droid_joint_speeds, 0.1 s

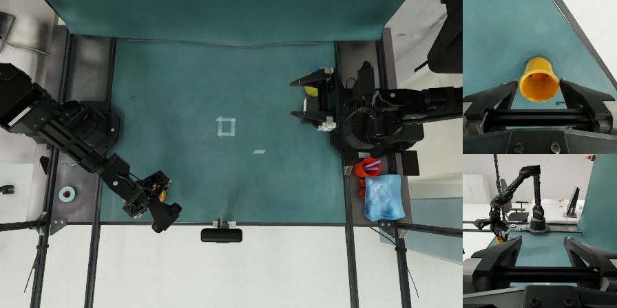R joints -1 -55 68 -1 -14 1, 1 -179 306, 2 100 2, 100 -2 2, 66. L joints -43 7 29 0 55 0, -225 224 60, 1 2 -100, -73 68 1, 66. Camera -257 -21 941, 18 0 -98, 0 -100 0

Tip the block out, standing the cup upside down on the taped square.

[0.00, 0.00, 0.00, 0.00, 0.00, 0.00, 0.01, 0.00, 0.01, 0.00, 0.00, 0.00, 0.00, 0.00]
